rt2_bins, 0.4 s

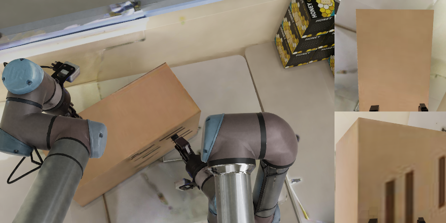R 517 14 232, 73 50 -46, -38 -26 -89, 44. L 500 299 555, 11 -15 -98, 82 57 0, 44. Camera 85 38 1683, 35 1 -94, 2 -100 0

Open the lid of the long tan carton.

0 137 134 142 128 128 127 129 128 128 128 128 128 128 127
